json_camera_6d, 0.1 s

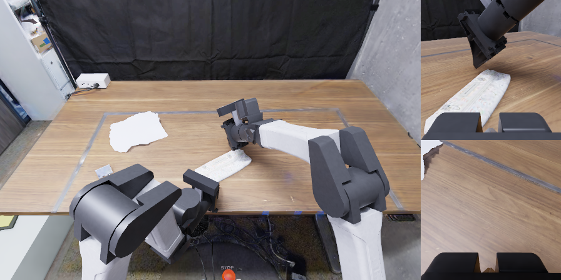R 74 18 810, -37 1 93, 85 -40 34, 0. L 21 152 709, 49 -51 71, 87 34 -35, 0. Camera 633, -1 -69 -72
{"right": {"position": [0.074, 0.018, 0.810], "rotation": [-0.374, -0.917, -0.140, 0.851, -0.399, 0.341], "gripper": 0.000}, "left": {"position": [0.021, 0.152, 0.709], "rotation": [0.062, -0.793, -0.606, 0.871, 0.340, -0.355], "gripper": 0.000}}

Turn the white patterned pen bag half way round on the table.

{"right": {"position": [0.074, 0.028, 0.822], "rotation": [-0.370, -0.922, -0.110, 0.858, -0.385, 0.340], "gripper": 0.000}, "left": {"position": [0.023, 0.154, 0.715], "rotation": [0.075, -0.792, -0.606, 0.866, 0.353, -0.354], "gripper": 0.002}}
